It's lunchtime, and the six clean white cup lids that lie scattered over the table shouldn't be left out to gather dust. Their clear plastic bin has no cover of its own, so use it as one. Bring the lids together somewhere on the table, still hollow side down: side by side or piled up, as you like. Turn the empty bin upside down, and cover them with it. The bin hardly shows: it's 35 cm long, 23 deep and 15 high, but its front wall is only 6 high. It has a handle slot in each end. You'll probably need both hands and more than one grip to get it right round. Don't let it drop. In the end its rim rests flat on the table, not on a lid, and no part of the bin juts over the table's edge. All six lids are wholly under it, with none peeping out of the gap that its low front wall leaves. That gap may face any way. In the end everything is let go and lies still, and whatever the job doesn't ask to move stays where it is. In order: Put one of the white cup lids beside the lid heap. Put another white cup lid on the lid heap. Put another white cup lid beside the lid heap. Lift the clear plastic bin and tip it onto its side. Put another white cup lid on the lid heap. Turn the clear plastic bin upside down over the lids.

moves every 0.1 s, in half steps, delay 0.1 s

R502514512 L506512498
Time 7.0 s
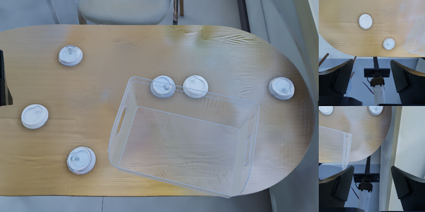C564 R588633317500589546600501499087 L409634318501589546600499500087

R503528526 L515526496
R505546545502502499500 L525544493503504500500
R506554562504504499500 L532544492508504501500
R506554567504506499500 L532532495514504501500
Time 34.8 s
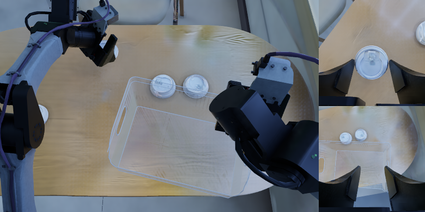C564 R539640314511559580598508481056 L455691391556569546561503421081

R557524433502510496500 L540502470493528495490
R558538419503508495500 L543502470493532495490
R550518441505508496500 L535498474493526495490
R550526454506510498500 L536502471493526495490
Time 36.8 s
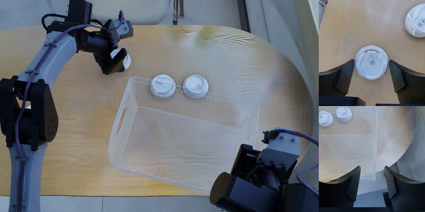C564 R547665294515559579597506477056 L464700389566570528536504407081

R517486502507502499500 L515488475491510492490
R517486502506502498500 L515490475489508493490
R517488502 L514490479492506494490
R513492500 L509494482493504495490
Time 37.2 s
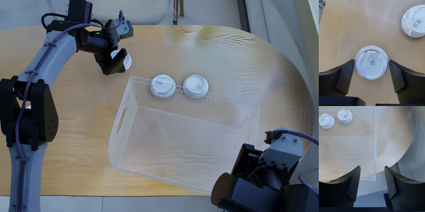C564 R548663294515557581597508476056 L465699387568569525533501406081

R510496500 L503498487496502498490
R509498498 L499498493
R507500496
R506500498
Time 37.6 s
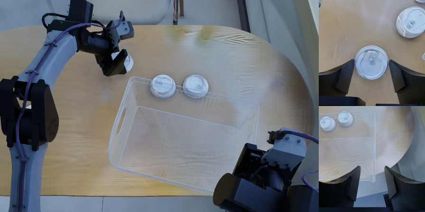C564 R549663294515556581597508476056 L466699386569568523532499405081

hold
hold
hold
hold
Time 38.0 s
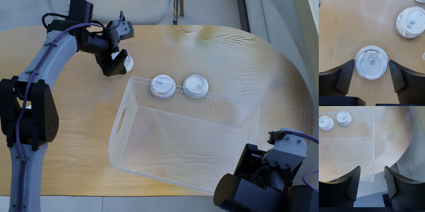C564 R549663294516557581597507476056 L466699386569568523532499405080

hold
L500494503
L498492504
L498492504
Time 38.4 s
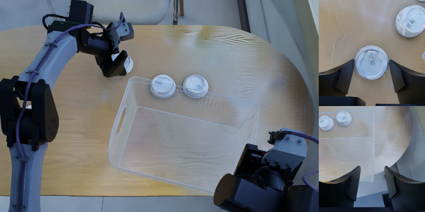C564 R549663294516557581597507476056 L466700385569569522532498405080

L499492506
L499492506
L499490506
L499490506
R499510508 L519492498
R500522516 L536494491
R500546516 L561500484
R494572512 L579500482
R489568509 L566496493506498501490
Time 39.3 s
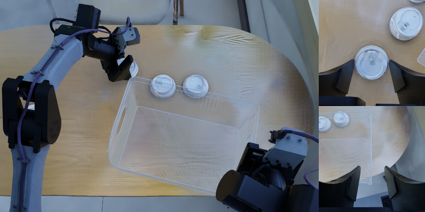C564 R551666295518556581597505475056 L472702381569569519530496405080

R484570508499498508500 L542504504507494499490
R481574508500498510500 L520514515507492499490
R481574505500498510500 L501524517506492501490
R481562505500498510500 L495522519506492501490
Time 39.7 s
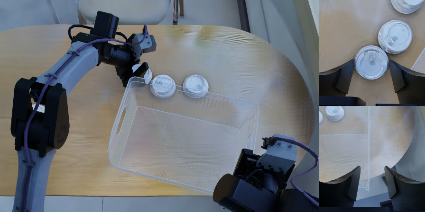C564 R552677296518556581597503476056 L481705378570569518529496404080

R479538506500498510500 L495514519506494501490
R481524505499498508500 L494514515504494502490
R485516504498498507500 L494512512503494500490
R490518500 L494512512501494502490
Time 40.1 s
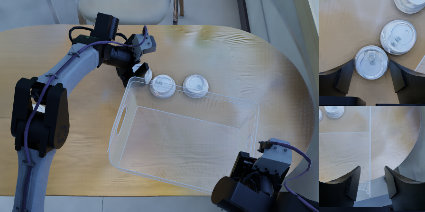C564 R551681296516556581597506476056 L481706379570568520529498404080

R493518501497500503460 L493510511
R494518499497500503460 L494508512
R494516499497500503461 L496506511
R497512500498500501483 L496506508
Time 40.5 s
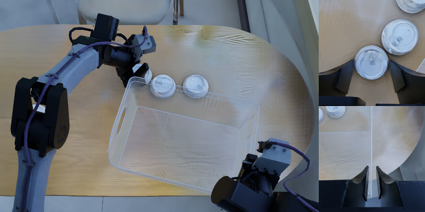C564 R550682296515556581597507477011 L481707379570569521531498405080

R497506500498500501495 L498506504501498502514
R502506499 L498508504500500500508
R500506497 L498508501500500500506
R500506497 L499508498
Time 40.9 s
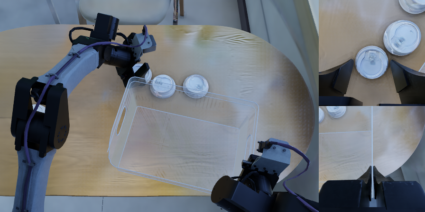C564 R550682297515556581597509476002 L481706380569569523532499405086

R500506497 L499488498
R500506497 L499468498
R500506497 L491440495497492500500
R500506497 L484414493496484501500
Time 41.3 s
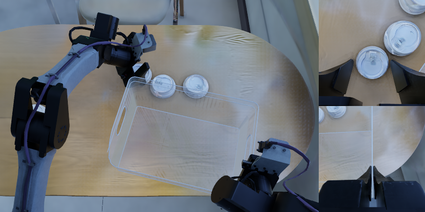C564 R550682297515556581597509476002 L481706381569568523532500405086

R500506497 L480416488494482502500
R500506497 L458406483495474504500
R502506499 L440406477495468504500
R500506497 L430422472493466504500
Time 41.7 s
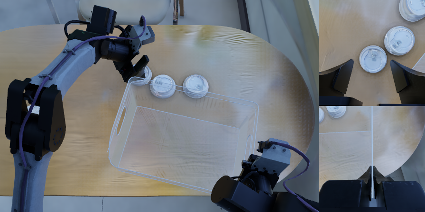C564 R550682297515556581597509476002 L478696380566569529542499409086

R500506497 L420436472493462504500
R500506497 L415448471493460504500
R500506497 L423456472494462502500
R500506497 L421452479500462503500
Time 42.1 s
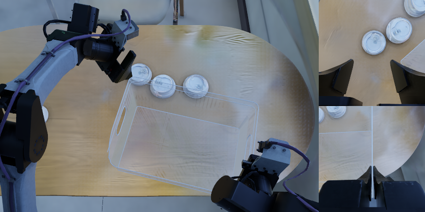C564 R550682297515556581597509476002 L467690375559573536556495417086

R500506497 L420450480503460503500
R500506497 L425452481503464503500
R500506497 L420454480504462502500
R500506497 L417458480503460503500
